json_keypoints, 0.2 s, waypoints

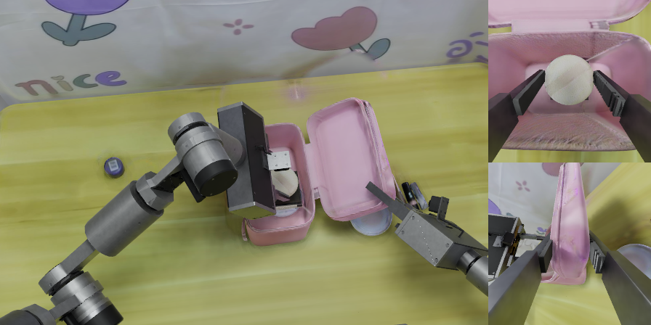R 321 -235 138, 77 51 -39, 1 -61 -79, 30. L 370 -86 94, 0 -44 -90, -100 0 0, 54. Camera 49 13 1178, 31 -4 -95, -11 -99 0
{"right": {"points": [229.1, -296.8, 184.8, 320.8, -219.7, 158.5, 321.1, -250.4, 118.5]}, "left": {"points": [369.0, -33.2, 201.5, 332.8, -86.0, 93.6, 406.4, -85.8, 93.9]}}

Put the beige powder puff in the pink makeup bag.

{"right": {"points": [229.1, -296.8, 184.9, 320.9, -228.9, 146.6, 321.0, -241.0, 130.7]}, "left": {"points": [369.0, -32.6, 174.3, 337.2, -85.4, 66.3, 402.6, -85.0, 66.7]}}
